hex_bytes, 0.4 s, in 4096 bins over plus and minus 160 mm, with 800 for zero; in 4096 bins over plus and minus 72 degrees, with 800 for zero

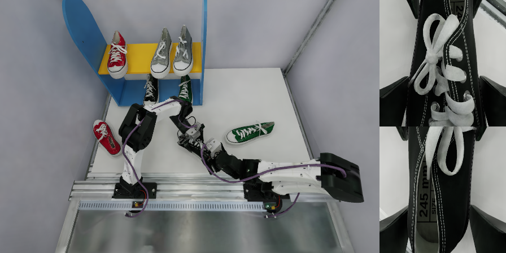R 73 808 251, -57 57 59, 72 0 69, 64. L 12 802 319, 61 49 -62, -72 0 -70, 80. Camera 859, -2 88 47, 100 3 0

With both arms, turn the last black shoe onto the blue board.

82984982695181172CBB27EB87777D96D7FC71E8D4
